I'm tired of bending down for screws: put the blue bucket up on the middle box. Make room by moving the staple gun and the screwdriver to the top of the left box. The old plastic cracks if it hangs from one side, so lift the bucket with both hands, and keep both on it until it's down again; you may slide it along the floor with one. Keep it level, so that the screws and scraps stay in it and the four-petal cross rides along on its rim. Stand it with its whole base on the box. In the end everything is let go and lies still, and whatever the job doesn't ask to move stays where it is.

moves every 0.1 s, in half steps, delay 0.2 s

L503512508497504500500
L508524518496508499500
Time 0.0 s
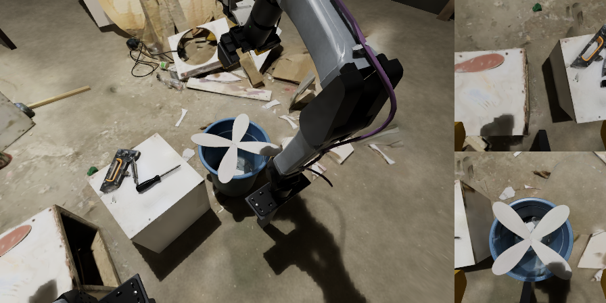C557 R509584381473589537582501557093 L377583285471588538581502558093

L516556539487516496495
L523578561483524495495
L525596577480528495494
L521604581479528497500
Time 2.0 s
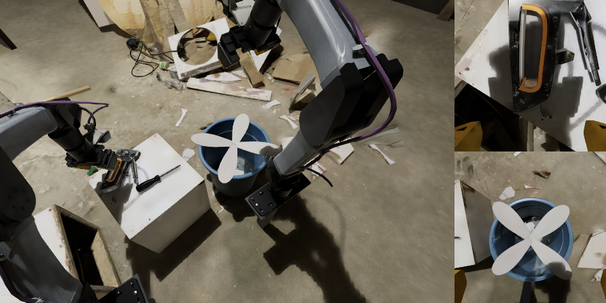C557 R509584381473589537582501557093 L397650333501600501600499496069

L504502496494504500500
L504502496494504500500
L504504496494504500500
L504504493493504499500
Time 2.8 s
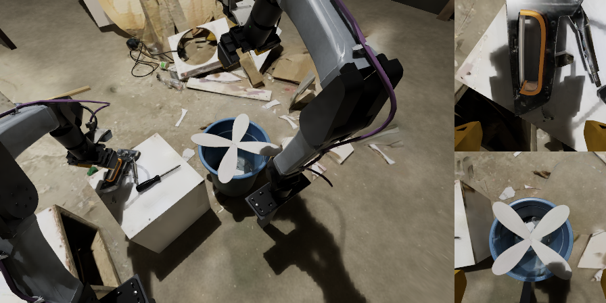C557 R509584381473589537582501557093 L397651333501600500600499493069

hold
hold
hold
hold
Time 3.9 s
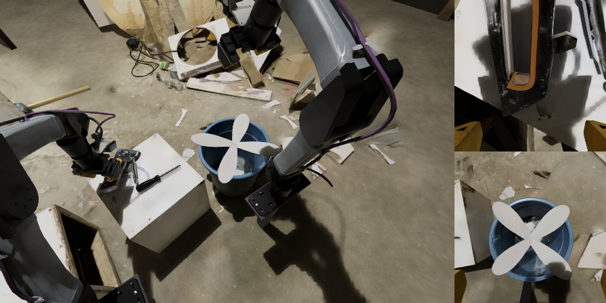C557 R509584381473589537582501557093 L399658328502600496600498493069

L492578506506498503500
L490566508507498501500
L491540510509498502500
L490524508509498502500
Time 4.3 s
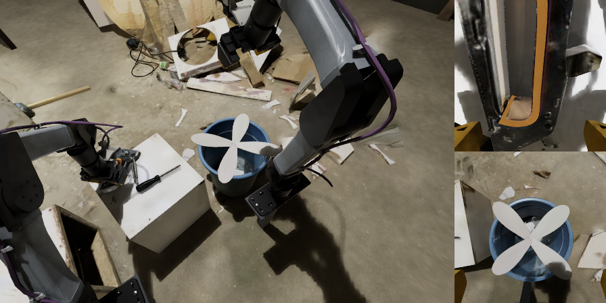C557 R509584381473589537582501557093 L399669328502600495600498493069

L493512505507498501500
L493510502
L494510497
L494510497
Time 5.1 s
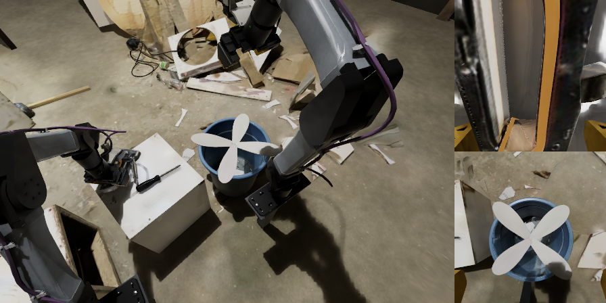C557 R509584381473589537582501557093 L398673329501600498600499493069

L499498499500500500460
L499498499500500500460
L499498499500500500460
L499486499
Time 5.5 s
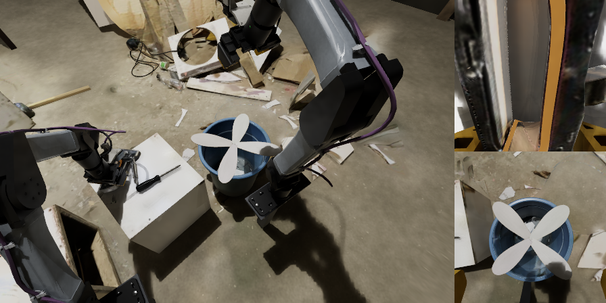C557 R509584381473589537582501557093 L398673329501600499600499493050

L499472499
L499442499
L499412499
L499400499
L499392501
L498400514509500502490
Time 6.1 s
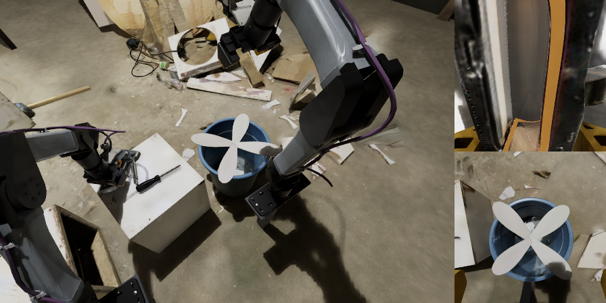C557 R509584381473589537582501557093 L398672328501600496600499493050

L497410527514500502490
L495416536519500503490
L495420538520500505490
L495422538521500503490
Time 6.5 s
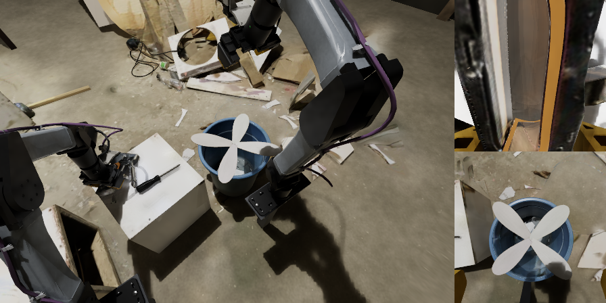C557 R509584381473589537582501557093 L398669324502599490600497493050

L495422538521500503490
L495428538521500503490
L497444530517500502490
L499468518510500501490
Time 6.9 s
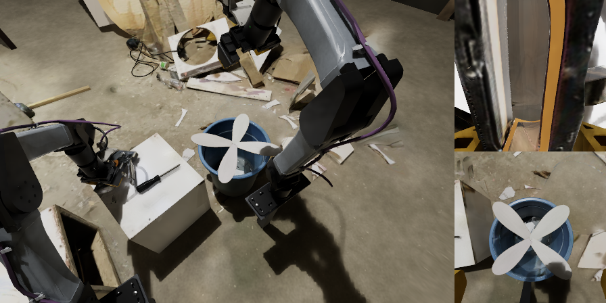C557 R509584381473589537582501557093 L398665326501600492600498493050

L504494504
L507508498
L507510498
L506510500
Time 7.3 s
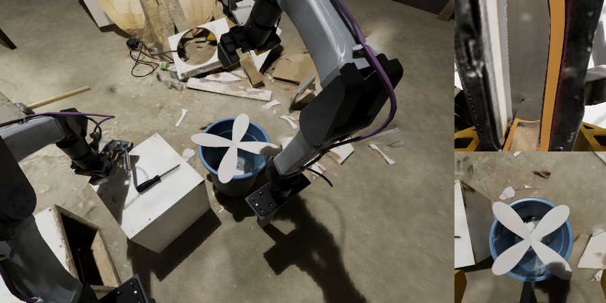C557 R509584381473589537582501557093 L397658329499600499600501493050

L504510501
L504510501
L494510486
L484510470
L463508431499496499490
L439500401503494500490
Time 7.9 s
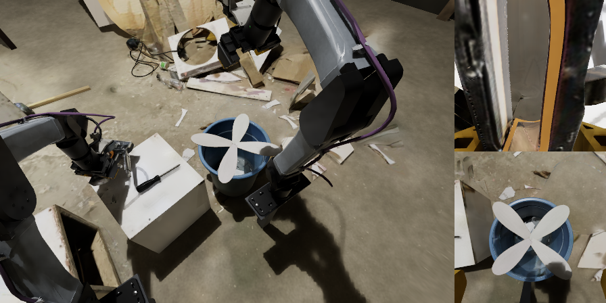C557 R509584381473589537582501557093 L397659328500600498600500493050

L421486385506494503490
L414480386509496505490
L417486392510500507490
L421494393509504505490
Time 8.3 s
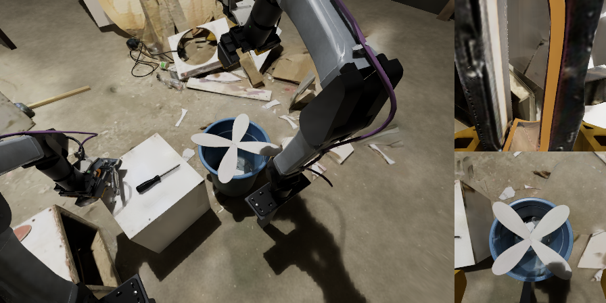C557 R509584381473589537582501557093 L389660310504600494600496500050

L425500386506506505490
L427500382503506503490
L428500380502506504490
L427500382502508504490
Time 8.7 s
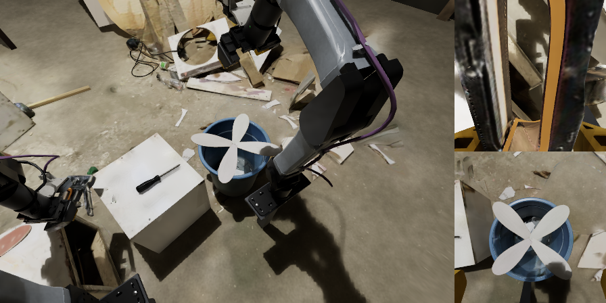C557 R509584381473589537582501557093 L376659291503600498600497506050

L429502379502508504490
L429504376500508503490
L433504374499508501490
L435504376499510501490
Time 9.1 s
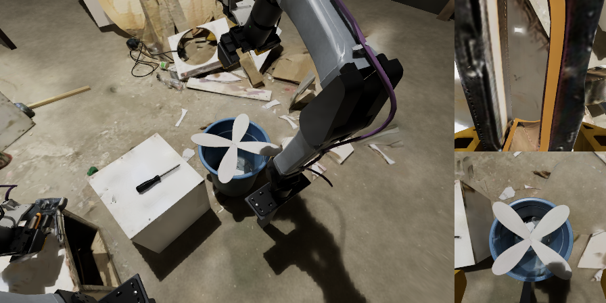C557 R509584381473589537582501557093 L363658271502600500599498511050

L433504377499510499490
L426504379499510499490
L429516381498508496490
L442530382497508489490
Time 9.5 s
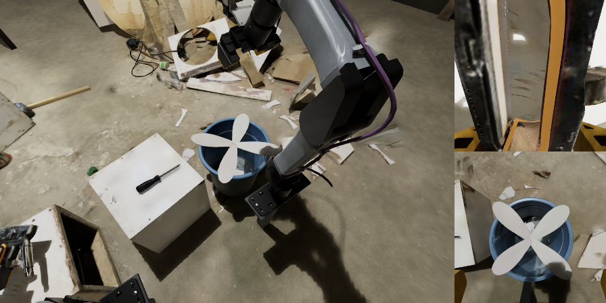C557 R509584381473589537582501557093 L351657250498600501599502515050

L468556414497510486490
L486574444498510485490
L506584473499508486490
L510586492499508489490
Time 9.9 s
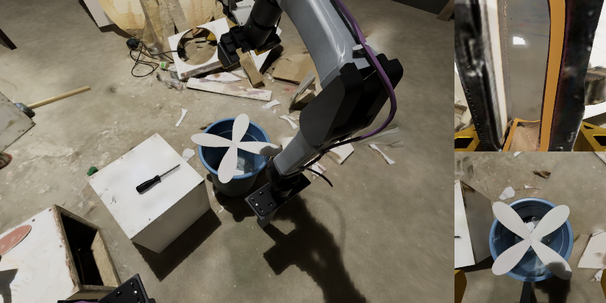C557 R509584381473589537582501557093 L338659232496600500598504517050

L508576497500504492490
L513570501500504492490
L521568500501502490490
L525566499499502489490
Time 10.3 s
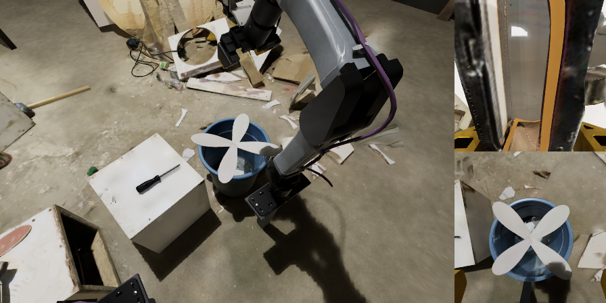C557 R509584381473589537582501557093 L336667230497600500599503515050

L527556500501502487490
L528546502501504487490
L528538502501502487490
L528536502501502487490
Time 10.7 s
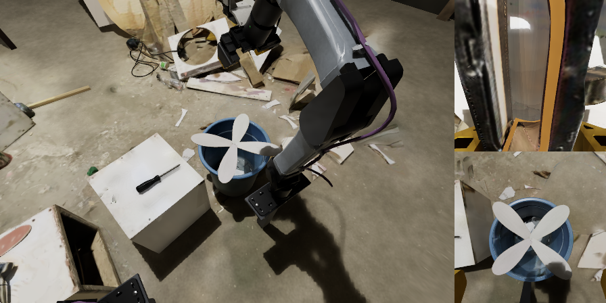C557 R509584381473589537582501557093 L336671230496600500599504515050

L531536501499502486490
L533536503499502486490
L531532501501502487490
L524522500501502490490
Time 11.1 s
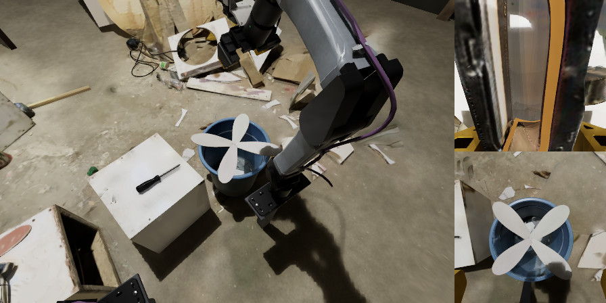C557 R509584381473589537582501557093 L336672230496600500599503514050

L510508498
hold
hold
L503502500499500499520
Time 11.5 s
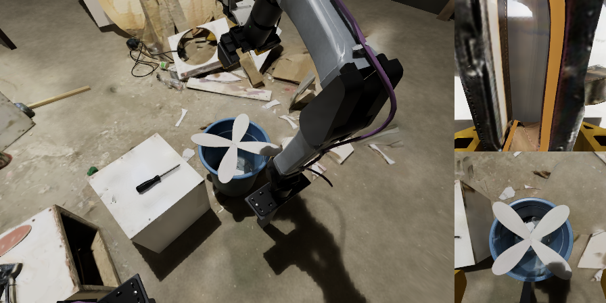C557 R509584381473589537582501557093 L339676230501600500599499514050

L503500500499500499520
L503502500499500499518
hold
hold
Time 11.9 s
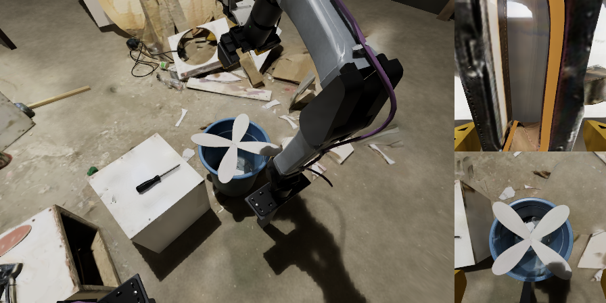C557 R509584381473589537582501557093 L339676230501600501599499513068

hold
L501484499
L501466499
L504422501499506499500
L503378503500514500500
L528368531499524504500
L557382563499530504500
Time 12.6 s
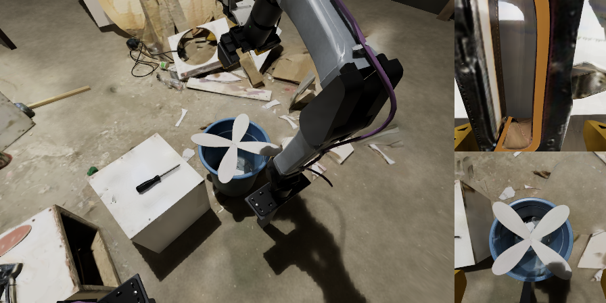C557 R509584381473589537582501557093 L340673230503600501599497512068

L596430593500534497500
L621472605498536490500
L625494603498534490500
L615494599498530496500
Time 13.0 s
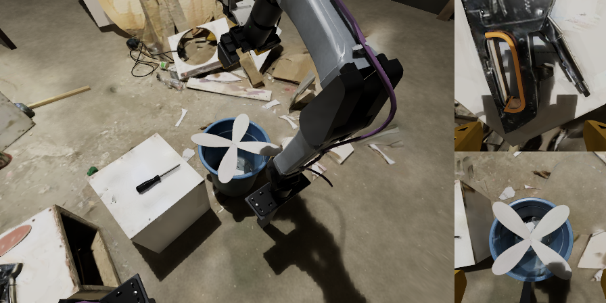C557 R509584381473589537582501557093 L346656240498600501600502496068

L604486600499526501496
L597484599500524503500
L597488599500522503500
L598492597500520503500
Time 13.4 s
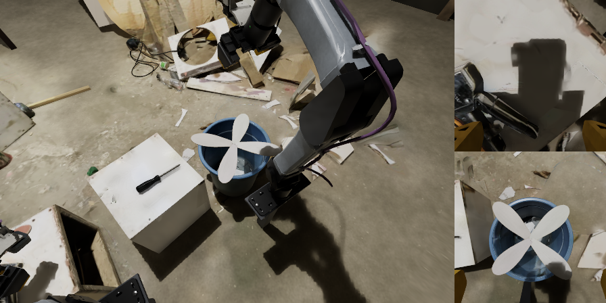C557 R509584381473589537582501557093 L365656258503600500596497473066

L602492596500518503500
L599492596500518503500
L598490595500516503500
L596492593501516501500
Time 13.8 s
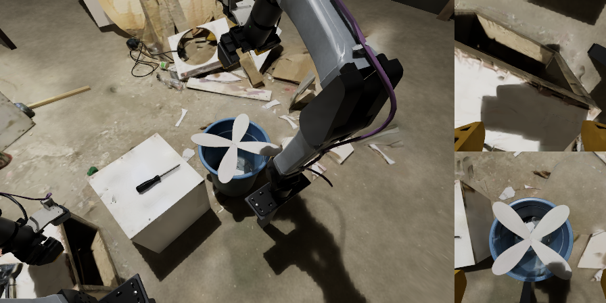C557 R509584381473589537582501557093 L381656276502600499589498455065

L594490596501516501494
L590492603501516501494
L591494605500516500500
L595498600497518500500
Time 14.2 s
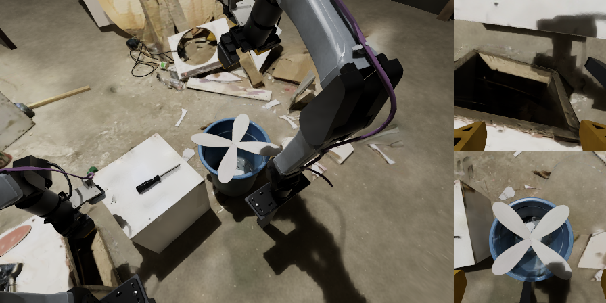C557 R509584381473589537582501557093 L398655293501600500580499439061

L595496598497518500500
L595496598497520500500
L593496593497520500500
L592498592497520500500
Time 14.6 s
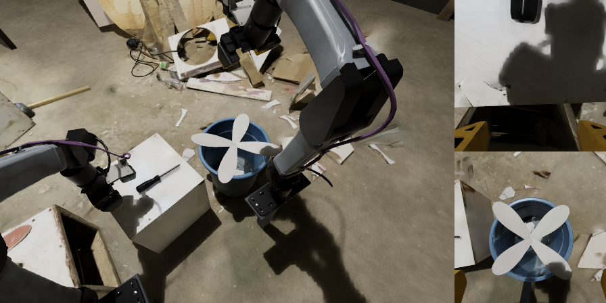C557 R509584381473589537582501557093 L413655311501600500568500427059

L571500568494514500495
L553500546494510500495
L526502513493502502500
L511502499493498502500
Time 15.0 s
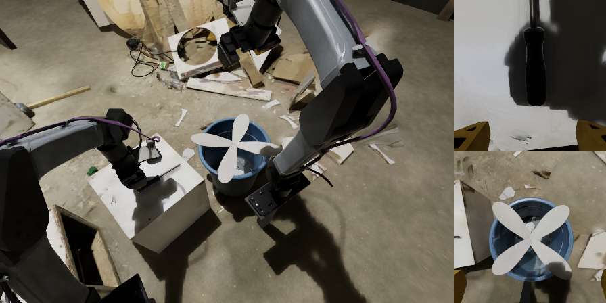C557 R509584381473589537582501557093 L427655328501600502557501418056

L504502493494496500500
L504502496496496502500
L504502498
L504502498
